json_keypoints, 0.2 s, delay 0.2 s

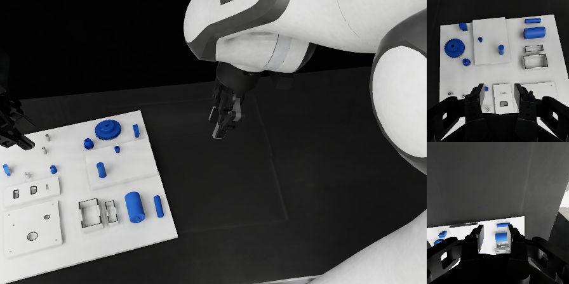R 422 -105 216, -2 28 -96, -100 -2 1, 34. L 484 265 178, 4 -43 -90, -100 -6 -2, 43. Camera -200 -7 858, 66 -9 -74, -14 -99 0
{"right": {"points": [423.9, -139.4, 330.8, 448.5, -104.8, 215.4, 394.9, -105.8, 216.2]}, "left": {"points": [478.9, 315.6, 286.6, 452.9, 262.5, 177.5, 515.4, 266.5, 178.7]}}

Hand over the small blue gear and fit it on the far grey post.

{"right": {"points": [460.6, -99.2, 294.7, 483.3, -53.1, 183.0, 429.8, -55.0, 184.2]}, "left": {"points": [532.4, 329.4, 232.4, 505.7, 261.9, 131.8, 568.0, 265.5, 132.2]}}
